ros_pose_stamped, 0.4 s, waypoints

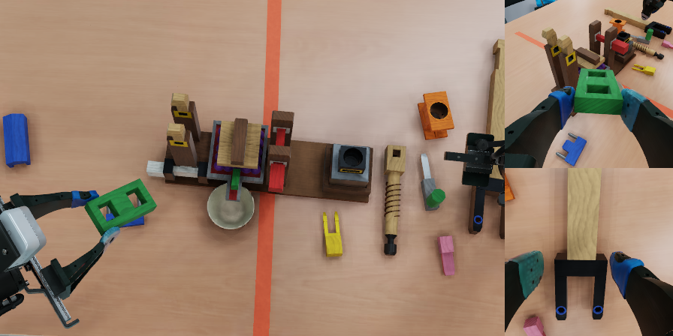R 317 -303 58, 30 -10 -95, -10 -99 7, 51. L 204 167 192, 56 -78 -26, -82 -57 -6, 36. Camera 44 4 914, 29 1 -96, 3 -100 0
right_pose: {position: {x: 0.3169, y: -0.3033, z: 0.0577}, orientation: {x: 0.986, y: -0.046, z: 0.152, w: 0.041}}
right_gripper: {position: 0.0510}
left_pose: {position: {x: 0.2039, y: 0.1673, z: 0.1918}, orientation: {x: 0.694, y: -0.385, z: 0.550, w: 0.260}}
left_gripper: {position: 0.0357}

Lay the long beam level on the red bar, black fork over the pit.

right_pose: {position: {x: 0.3332, y: -0.3113, z: 0.0154}, orientation: {x: 0.986, y: -0.064, z: 0.144, w: 0.049}}
right_gripper: {position: 0.0526}
left_pose: {position: {x: 0.2038, y: 0.1672, z: 0.1919}, orientation: {x: 0.694, y: -0.385, z: 0.550, w: 0.259}}
left_gripper: {position: 0.0000}
